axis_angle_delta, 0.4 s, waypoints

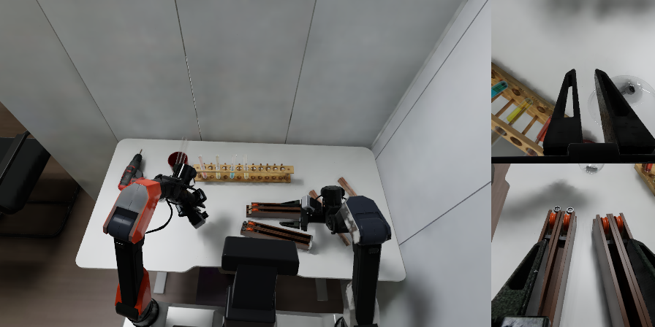R 329 -109 113, 4 97 -24, 100 -4 1, 64. L 340 192 80, 15 -35 -93, -53 76 -37, 15. Camera -92 4 1042, 56 3 -83, 8 -100 1

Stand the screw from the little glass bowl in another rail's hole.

right position: 0.0 0.0 0.0; rotation: 0.31 -0.57 0.76 0.1; gripper: 6.5
left position: 2.5 4.9 0.5; rotation: 0.73 -0.21 -0.65 28.6; gripper: 1.6
